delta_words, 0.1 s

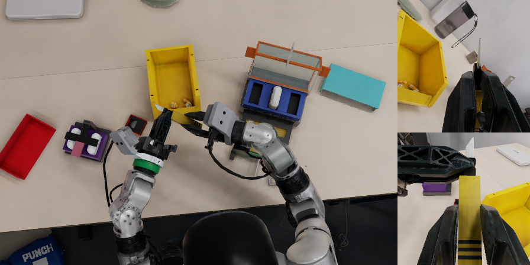R -27 780 240, -93 22 29, 30 -1 96, 20. L -71 760 247, 31 1 95, 57 -80 -18, 7. Camera 930, 0 96 26, 100 0 0

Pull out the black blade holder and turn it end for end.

R down 2 near 1 tipaway 0 close 20 L left 18 up 12 away 5 ccw 1 tipright 1 close 7
